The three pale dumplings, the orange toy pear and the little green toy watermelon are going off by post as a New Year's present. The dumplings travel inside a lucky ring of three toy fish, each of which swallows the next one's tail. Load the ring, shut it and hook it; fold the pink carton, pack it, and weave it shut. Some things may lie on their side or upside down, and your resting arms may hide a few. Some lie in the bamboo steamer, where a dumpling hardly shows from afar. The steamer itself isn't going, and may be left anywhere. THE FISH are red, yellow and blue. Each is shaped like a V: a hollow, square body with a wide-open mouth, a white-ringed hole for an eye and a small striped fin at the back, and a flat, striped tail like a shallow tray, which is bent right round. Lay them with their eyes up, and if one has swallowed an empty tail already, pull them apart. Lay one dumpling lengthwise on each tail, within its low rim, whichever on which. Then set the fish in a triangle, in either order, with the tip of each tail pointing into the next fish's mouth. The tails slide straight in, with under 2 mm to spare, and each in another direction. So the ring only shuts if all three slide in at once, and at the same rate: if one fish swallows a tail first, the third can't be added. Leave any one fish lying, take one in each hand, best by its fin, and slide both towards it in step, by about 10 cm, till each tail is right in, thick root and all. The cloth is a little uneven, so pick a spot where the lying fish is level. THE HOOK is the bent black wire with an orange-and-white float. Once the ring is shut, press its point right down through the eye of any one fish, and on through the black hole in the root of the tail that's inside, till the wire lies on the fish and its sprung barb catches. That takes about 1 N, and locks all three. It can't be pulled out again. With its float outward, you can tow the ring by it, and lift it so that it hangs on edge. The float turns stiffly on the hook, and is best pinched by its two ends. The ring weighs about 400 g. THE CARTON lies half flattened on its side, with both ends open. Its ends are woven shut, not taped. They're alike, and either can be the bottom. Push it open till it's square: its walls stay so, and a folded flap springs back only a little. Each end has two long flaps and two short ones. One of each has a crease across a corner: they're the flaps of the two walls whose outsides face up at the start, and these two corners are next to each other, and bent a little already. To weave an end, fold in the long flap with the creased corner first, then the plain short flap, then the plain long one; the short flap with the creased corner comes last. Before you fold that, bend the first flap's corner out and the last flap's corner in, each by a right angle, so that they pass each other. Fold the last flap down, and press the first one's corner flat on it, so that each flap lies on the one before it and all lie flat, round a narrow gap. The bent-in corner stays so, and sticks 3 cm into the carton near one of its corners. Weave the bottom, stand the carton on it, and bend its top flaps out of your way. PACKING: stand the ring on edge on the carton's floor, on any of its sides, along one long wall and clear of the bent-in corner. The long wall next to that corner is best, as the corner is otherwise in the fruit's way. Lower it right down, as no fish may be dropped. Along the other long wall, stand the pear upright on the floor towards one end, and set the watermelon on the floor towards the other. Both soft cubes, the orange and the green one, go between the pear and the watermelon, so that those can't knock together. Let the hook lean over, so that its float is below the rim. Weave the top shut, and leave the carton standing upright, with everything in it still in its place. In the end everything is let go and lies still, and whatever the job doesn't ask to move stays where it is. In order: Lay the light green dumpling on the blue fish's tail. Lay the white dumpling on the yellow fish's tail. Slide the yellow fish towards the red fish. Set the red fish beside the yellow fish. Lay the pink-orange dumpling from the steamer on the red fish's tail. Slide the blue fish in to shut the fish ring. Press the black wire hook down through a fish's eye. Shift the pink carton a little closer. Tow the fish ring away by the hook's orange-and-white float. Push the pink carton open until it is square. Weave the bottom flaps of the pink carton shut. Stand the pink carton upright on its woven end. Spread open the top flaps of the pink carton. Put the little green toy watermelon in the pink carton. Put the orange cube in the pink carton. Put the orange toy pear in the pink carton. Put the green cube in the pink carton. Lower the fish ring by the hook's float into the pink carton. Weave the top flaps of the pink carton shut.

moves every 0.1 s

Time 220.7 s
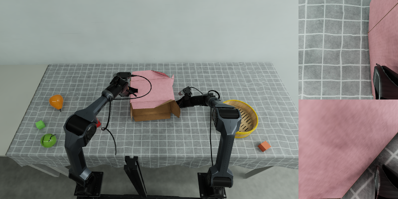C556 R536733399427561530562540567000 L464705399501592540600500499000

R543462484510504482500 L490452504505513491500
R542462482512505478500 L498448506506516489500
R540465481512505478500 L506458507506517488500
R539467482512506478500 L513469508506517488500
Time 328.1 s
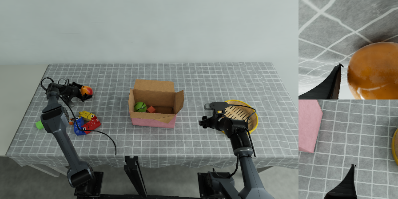C556 R571693349497582557600500505060 L395729422545572552429494570098

L500500498
L500500498
L500500498
L498488494501502504500
L495477491502504509500
L495476491502507516500
L496481492501510520500
L498489494500512522500
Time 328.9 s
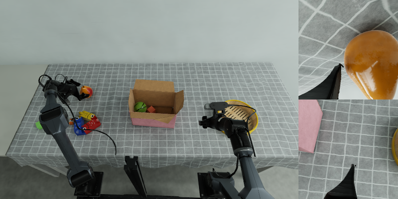C556 R571693349497582557600500505060 L393722420539577551436483575098

L500493496499514523500
L501492498500514523500
L500489500500514524500
L499487501501514524500
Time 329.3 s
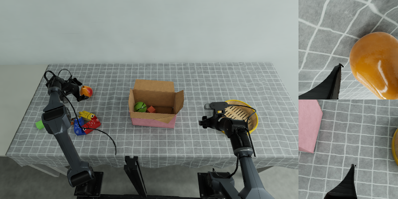C556 R571693349497582557600500505060 L394722418528586543454473584098

L498487502501514524500
L497487502501514524500
L497486503501514524500
L498486503500514524500
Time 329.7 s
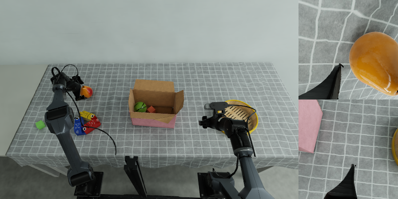C556 R571693349497582557600500505060 L394720417515591538475466591098

L498486504500515524500
L499486504500515523500
L499486504500515523500
L499486504500515523500
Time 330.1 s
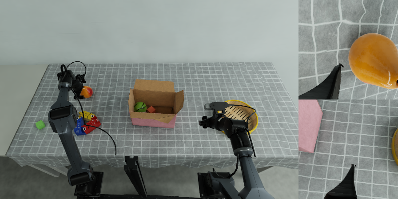C556 R571693349497582557600500505060 L394719417501594535498465594098

L499486505500515523500
L500487504499516523500
L501489504498516523500
L502490503498516523500
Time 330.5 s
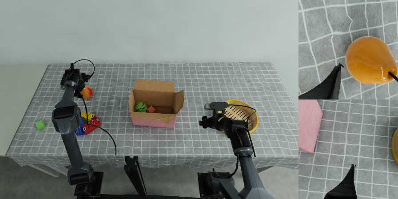C556 R571693349497582557600500505060 L395717418486593533522470593098

L502491503498516522500
L502491503497516522500
L502491504497516522500
L503491504497517522500
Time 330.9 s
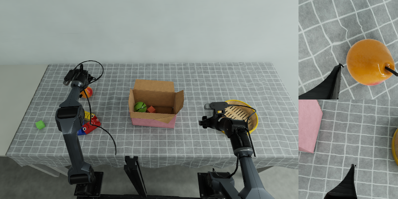C556 R571693349497582557600500505060 L396716418471590533543482589098

L504491505496517521500
L504491505496517521500
L504490505496517521500
L503493504498512515500
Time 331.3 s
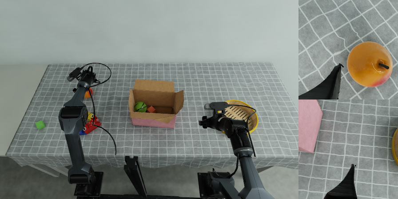C556 R571693349497582557600500505060 L397715418459585533559497580098

L502493504500508509500
L501492503502504504500
L501493503502503503500
L501493503502502502500
